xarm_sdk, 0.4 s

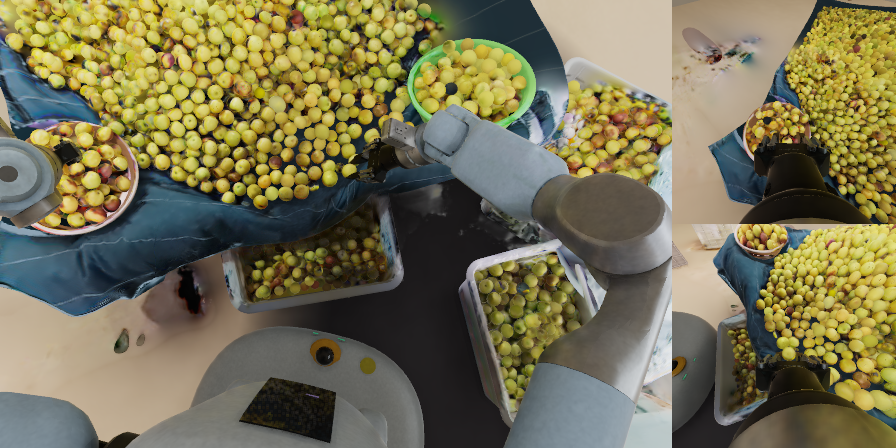R 535 23 400, -3 57 -82, 100 7 1, 31. L 371 526 594, 34 42 -84, 74 -67 -3, 40. Camera 175 -23 1357, 24 5 -97, 21 -98 0
right.set_servo_cartesian([534.7, 22.7, 400.4, 179.5, -35.1, 94.1])
right.set_gripper_position(255)
left.set_servo_cartesian([371.3, 526.2, 594.2, -177.7, -32.3, 46.8])
left.set_gripper_position(331)

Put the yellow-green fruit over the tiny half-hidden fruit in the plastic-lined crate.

right.set_servo_cartesian([452.5, 20.4, 451.8, 180.2, -35.3, 93.5])
right.set_gripper_position(219)
left.set_servo_cartesian([371.1, 526.3, 594.0, -177.6, -32.3, 46.7])
left.set_gripper_position(338)
